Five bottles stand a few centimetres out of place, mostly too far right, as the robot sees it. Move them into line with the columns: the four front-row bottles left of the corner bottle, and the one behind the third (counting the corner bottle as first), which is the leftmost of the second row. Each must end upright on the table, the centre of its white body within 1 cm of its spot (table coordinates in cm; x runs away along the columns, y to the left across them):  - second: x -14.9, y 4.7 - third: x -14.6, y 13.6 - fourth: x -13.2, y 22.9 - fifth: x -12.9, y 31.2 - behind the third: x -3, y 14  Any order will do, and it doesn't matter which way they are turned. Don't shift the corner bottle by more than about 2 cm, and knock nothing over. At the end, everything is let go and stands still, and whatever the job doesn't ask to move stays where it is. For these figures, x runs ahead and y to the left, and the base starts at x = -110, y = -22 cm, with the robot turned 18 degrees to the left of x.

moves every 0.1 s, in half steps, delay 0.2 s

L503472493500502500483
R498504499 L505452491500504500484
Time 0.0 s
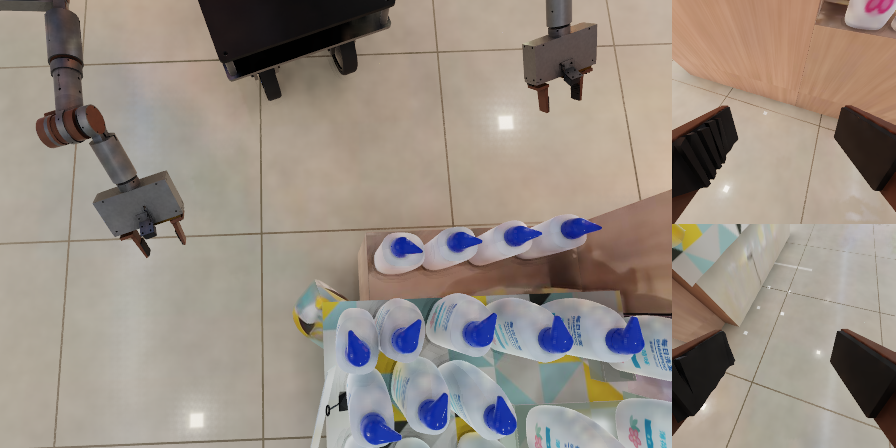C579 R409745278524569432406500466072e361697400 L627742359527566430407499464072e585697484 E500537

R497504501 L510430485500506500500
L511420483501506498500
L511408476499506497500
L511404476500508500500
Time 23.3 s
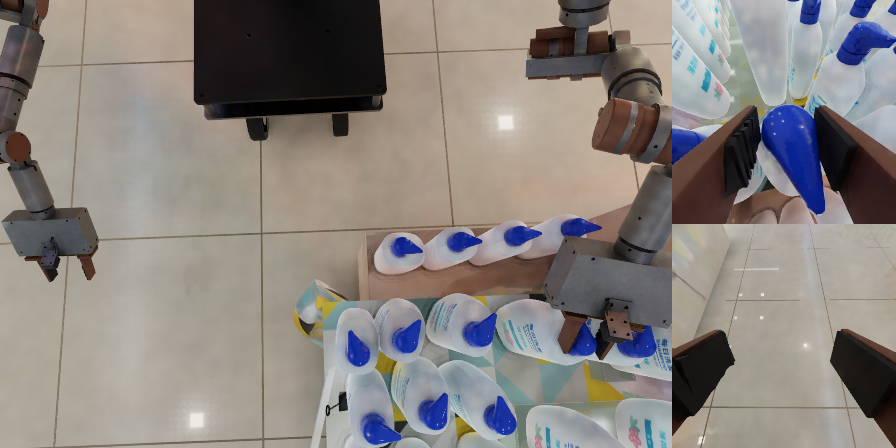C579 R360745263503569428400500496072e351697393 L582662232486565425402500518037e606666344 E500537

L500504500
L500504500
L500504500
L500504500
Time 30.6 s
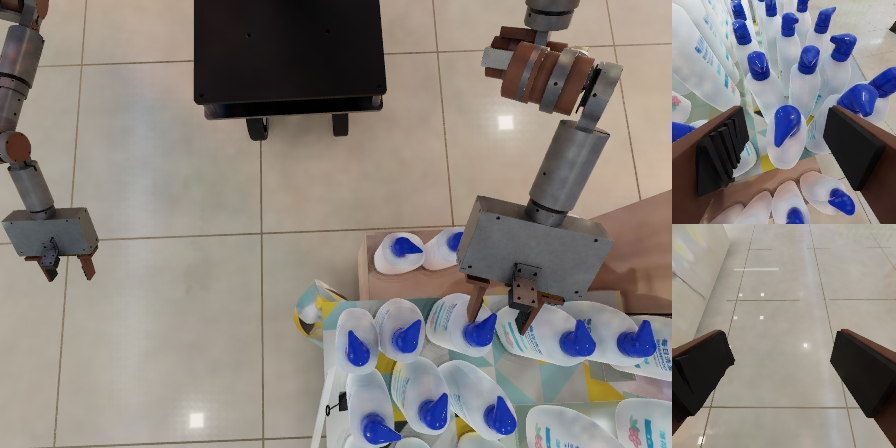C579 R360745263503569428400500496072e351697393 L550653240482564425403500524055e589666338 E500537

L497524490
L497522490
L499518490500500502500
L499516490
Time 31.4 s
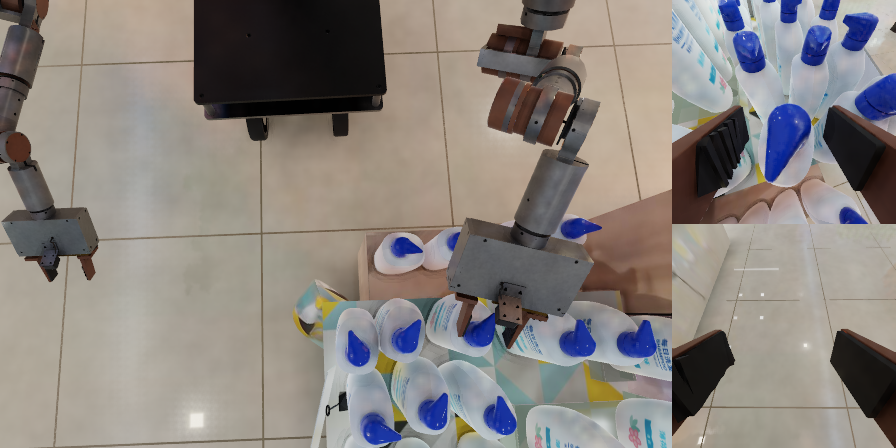C579 R360745263503569428400500496072e351697393 L549661236482564425403499524055e588668340 E500537

L498510494
L498510494
L498508496
L500504500500500500470
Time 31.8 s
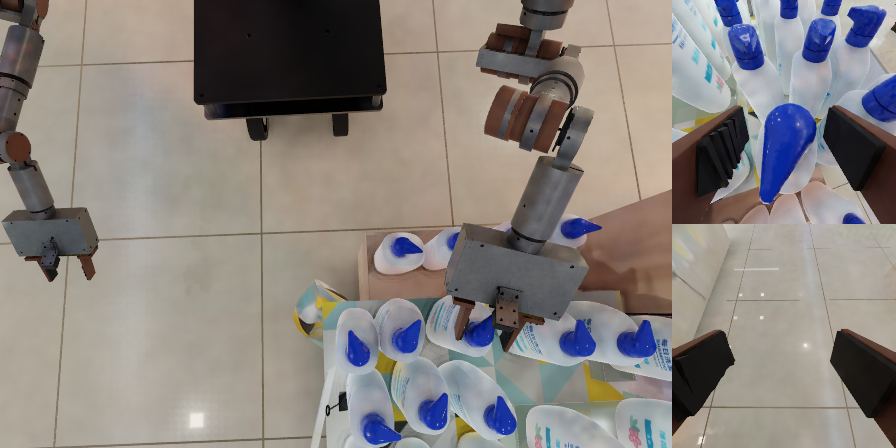C579 R360745263503569428400500496072e351697393 L549663235482564425403499523055e588669341 E500537

L500500500500500500470
L500500500500500500489
L500500500500500500489
L500500500500500500489
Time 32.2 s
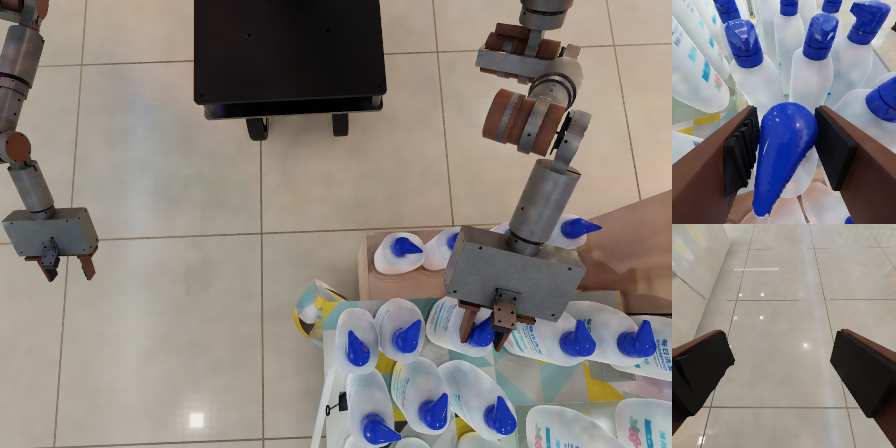C579 R360745263503569428400500496072e351697393 L549664235482564425403499524037e588669341 E500537

L500488500
L500478500
L508480498
L514484499
L508490500
L502496498
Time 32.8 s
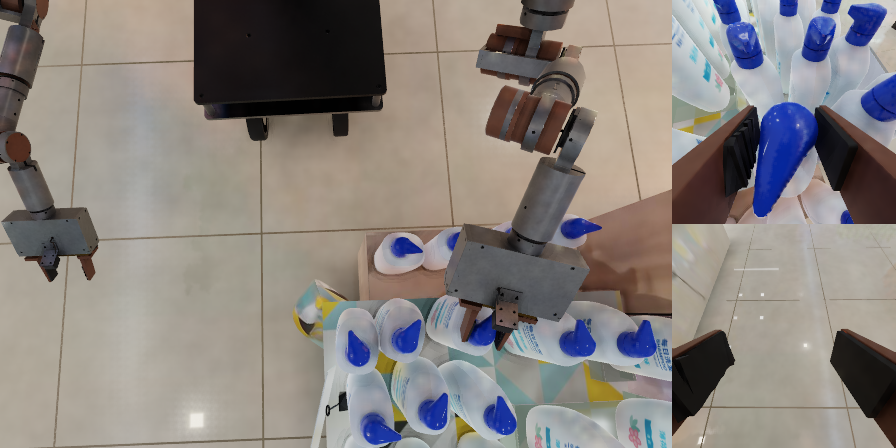C579 R360745263503569428400500496072e351697393 L550662235481565426403499524037e588668340 E500537

hold
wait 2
L508498500
L514498499
L516500499
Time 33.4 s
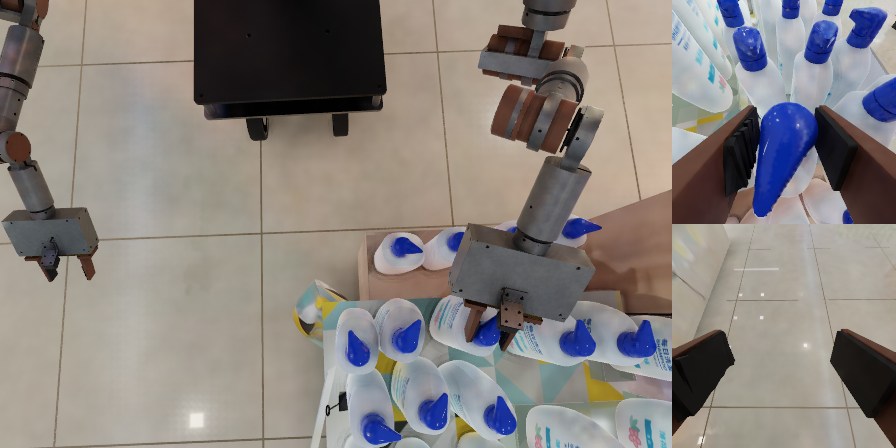C579 R360745263503569428400500496072e351697393 L550662235481565426403499524037e589667340 E500537

L512500499
L510500499
L510498501
L512500501
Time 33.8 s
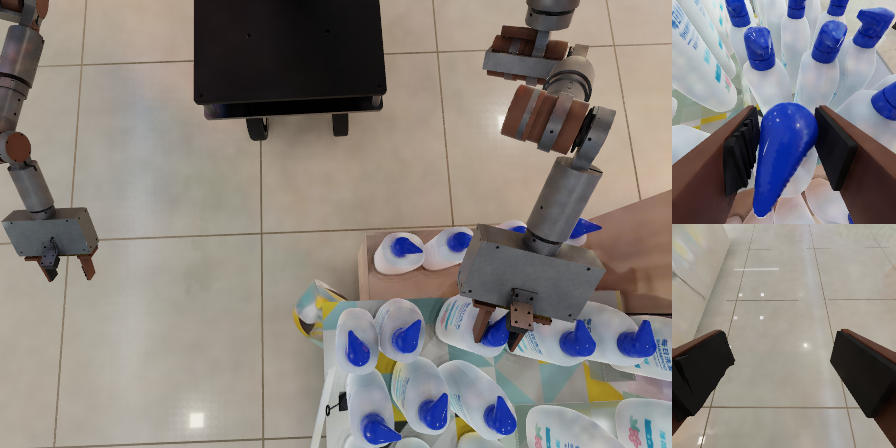C579 R360745263503569428400500496072e351697393 L553662235481565426403499524037e591667340 E500537

L510500499
L510500499
L506498498
L504502500
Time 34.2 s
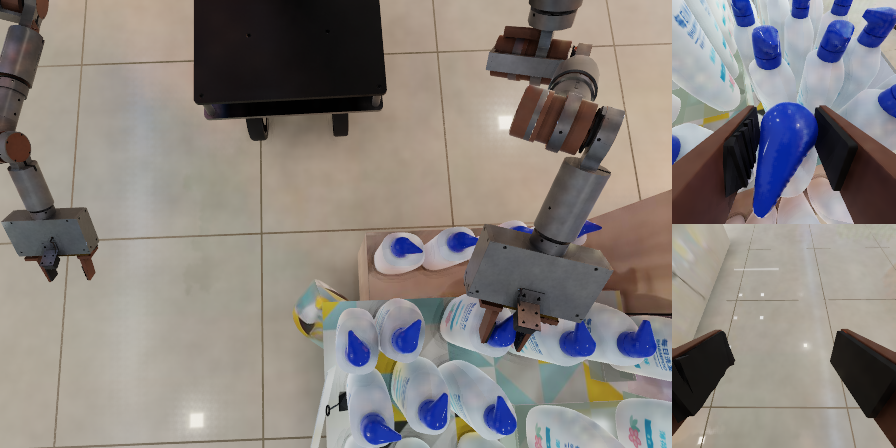C579 R360745263503569428400500496072e351697393 L555662235481565426403499524037e592667340 E500537

L502506500
L502506500
L502504500
L502504500
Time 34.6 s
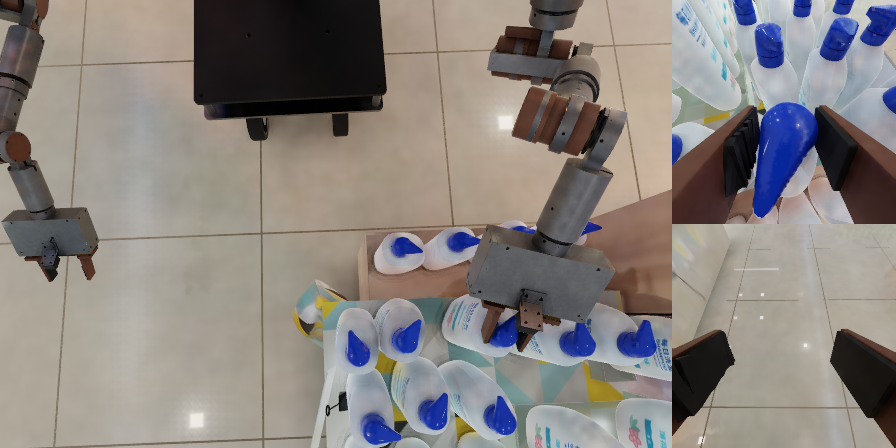C579 R360745263503569428400500496072e351697393 L556663235481565426403499524037e592668341 E500537

L502504500
L502504500
L500504500
L500504500
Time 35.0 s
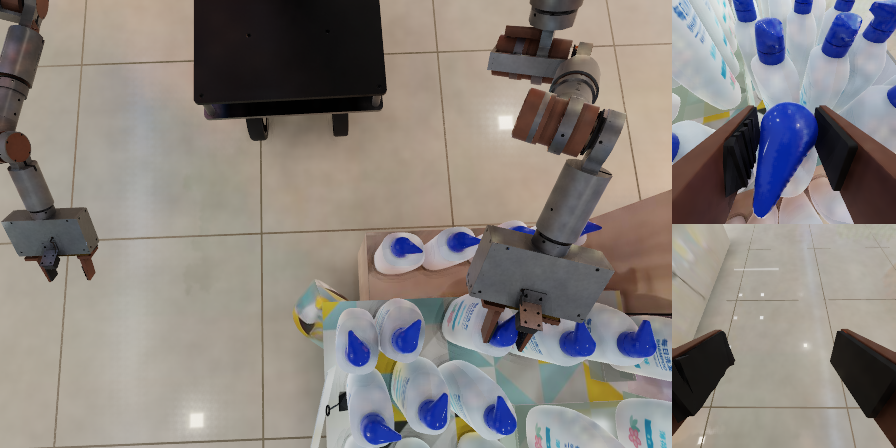C579 R360745263503569428400500496072e351697393 L556663235481565426403499524037e593668341 E500537

L500506500
L500506500
L500504500
L500506500
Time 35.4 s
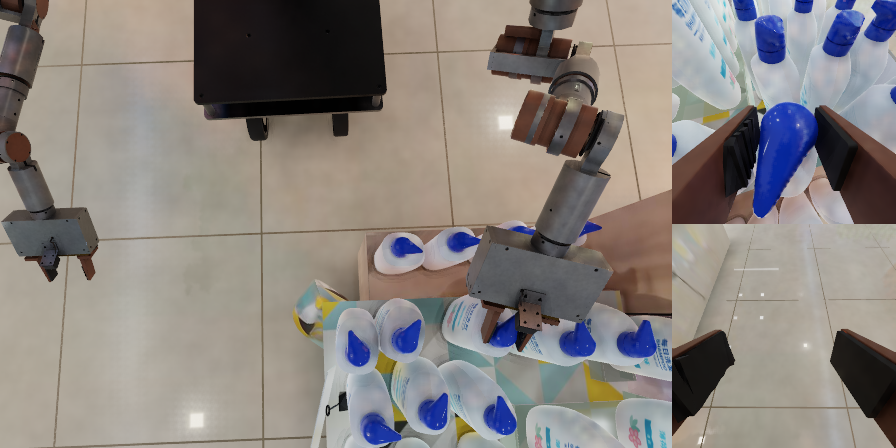C579 R360745263503569428400500496072e351697393 L556664234481564426403499524037e593669342 E500537

L500506500
L500504500
hold
hold
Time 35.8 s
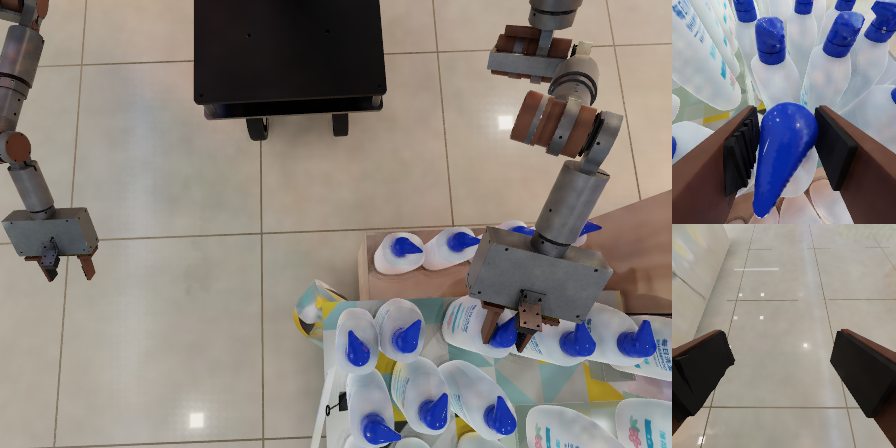C579 R360745263503569428400500496072e351697393 L556664234481564425403499524037e593669342 E500537

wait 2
L502502500500500500514
L502500500500500500513
L500500500500500500505
hold
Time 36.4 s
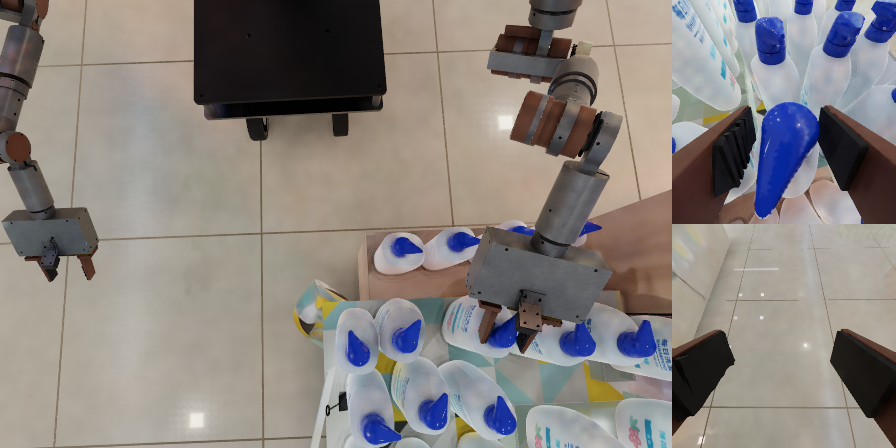C579 R360745263503569428400500496072e351697393 L556664234481564425403499524050e593669342 E500537

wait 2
L500482500500504500500
L500462500
L500442500500508500505
L498432500500512500505
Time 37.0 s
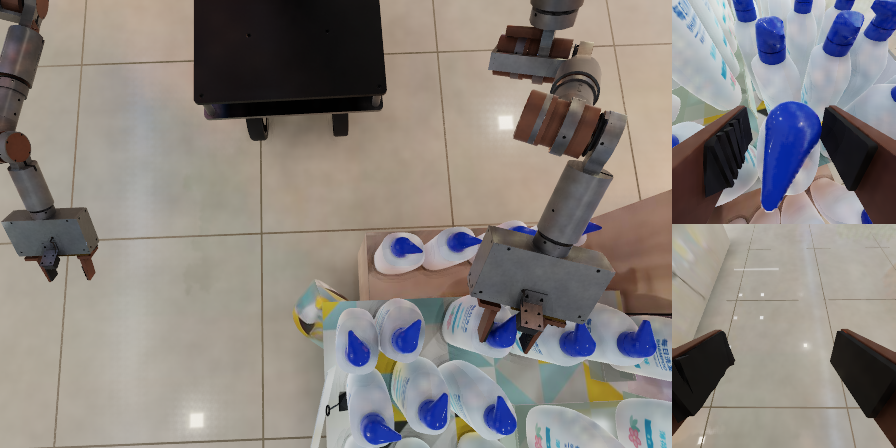C579 R360745263503569428400500496072e351697393 L557661234481564426403500525050e593667340 E500537

L490454499498506500500
L478480501498504500500
L474490505
L474488505500504500500
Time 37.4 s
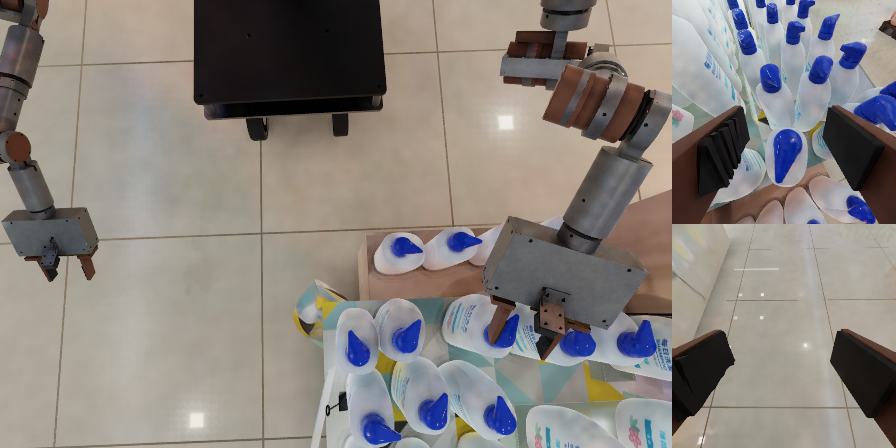C579 R360745263503569428400500496072e351697393 L555651234476564426405500531054e594661336 E500537

L474488505
L480492503500504500500
L478496503
L474500505500504500500
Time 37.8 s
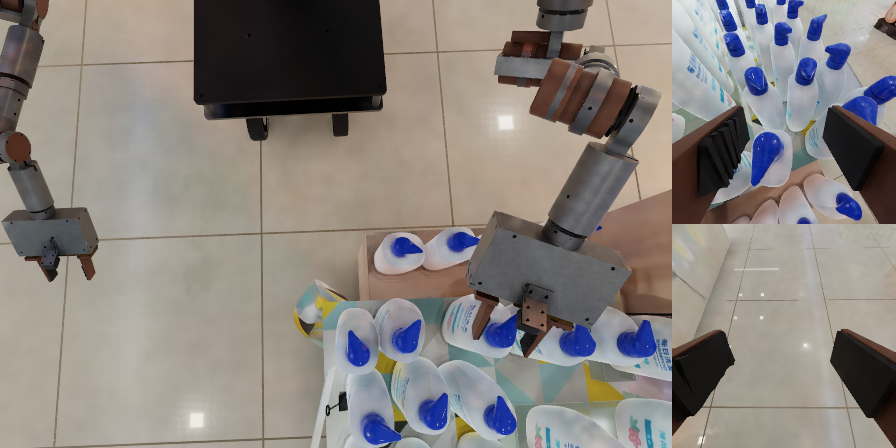C579 R360745263503569428400500496072e351697393 L550649235475564427406500533054e592661335 E500537

L472502504
L472502504500504500500
L472502504
L474502505500504500500
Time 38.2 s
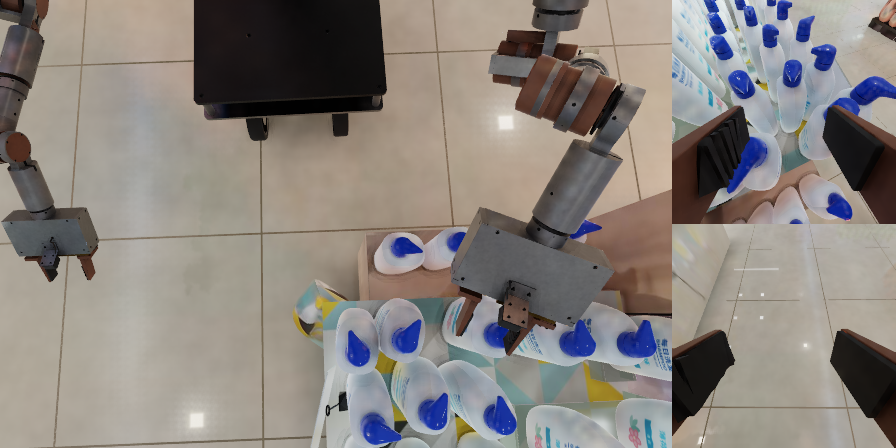C579 R360745263503569428400500496072e351697393 L544649236472564428407500536054e589661334 E500537

L482502503
L484502503
L480502503500502500500
L478502503500504500500
